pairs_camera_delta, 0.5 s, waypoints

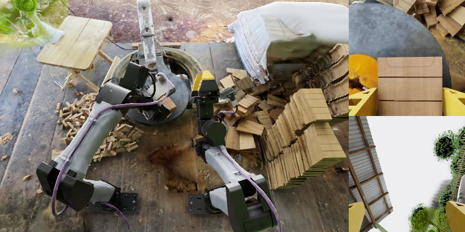R 92 -128 681, -6 -99 -10, -9 -10 99, 84. L -44 -38 765, 52 9 85, 55 72 -42, 60. Camera 928, 2 -50 -87

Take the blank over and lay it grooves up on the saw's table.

R: position x=+2 y=+1 z=-3 rotation rx=+0.6 ry=-0.1 rz=+0.5 grip=+1 | L: position x=-2 y=+3 z=+4 rotation rx=+0.1 ry=-0.9 rz=+0.2 grip=-41
